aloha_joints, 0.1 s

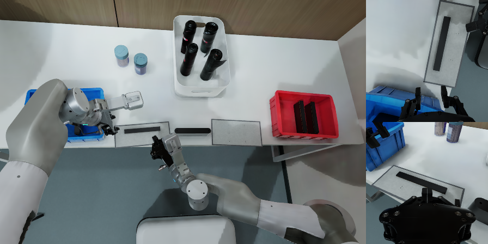R joints 50 1 -97 -63 71 -2 -38, 491 177 42, 75 46 -47, 52 -85 -1, 0. L joints -86 45 111 -58 -43 19 -54, 532 317 93, 15 -28 -95, -93 -36 -4, 35. Camera 298 210 875, 29 -15 -94, -2 -99 15
[-1.508, 0.779, 1.944, -1.009, -0.751, 0.323, -0.936, 0.49, 0.876, 0.025, -1.686, -1.102, 1.238, -0.040, -0.657, 0.00]

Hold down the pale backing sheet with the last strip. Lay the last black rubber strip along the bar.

[-1.447, 0.611, 1.986, -0.838, -0.685, 0.165, -1.013, 0.49, 0.870, 0.016, -1.690, -1.081, 1.235, -0.045, -0.648, 0.00]
